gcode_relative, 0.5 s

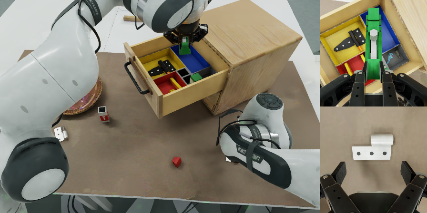R 365 -278 50, 2 2 -100, -97 23 -1, 87. L 584 -59 391, 34 -7 -94, 3 -100 8, 25. Camera -2 -3 862, 57 3 -82, 5 -100 0

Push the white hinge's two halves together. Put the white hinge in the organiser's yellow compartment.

T1 G91 G1 X-0.1 Y-0.6 Z-0.2 A0.1 B0.1 C0.0 S86.9
T2 G91 G1 X33.1 Y-25.5 Z-31.1 A-6.5 B-2.9 C12.0 S13.1
